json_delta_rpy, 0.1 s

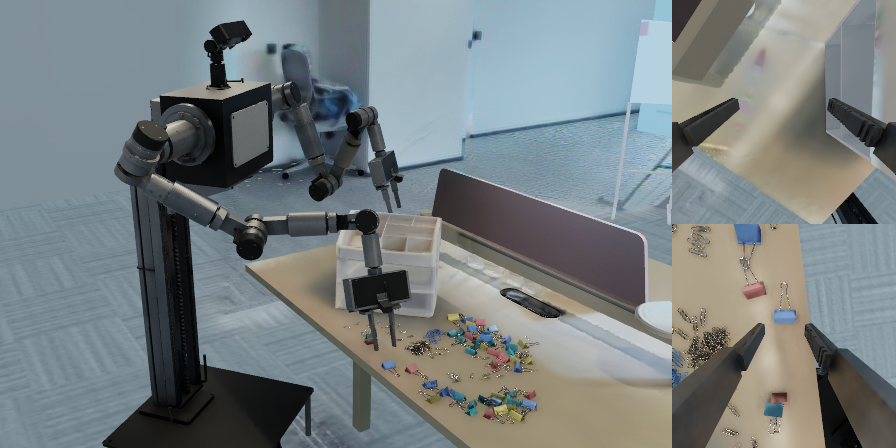R 531 -189 54, 24 -27 -93, -73 -68 0, 42. L 391 391 206, 29 -3 -96, 1 -100 4, 92. Camera 944 -1678 932, -32 88 -34, 94 34 0

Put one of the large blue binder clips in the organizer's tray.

{"right": {"position": {"x": 3.9, "y": -4.4, "z": -12.6}, "grip": 0.47}}
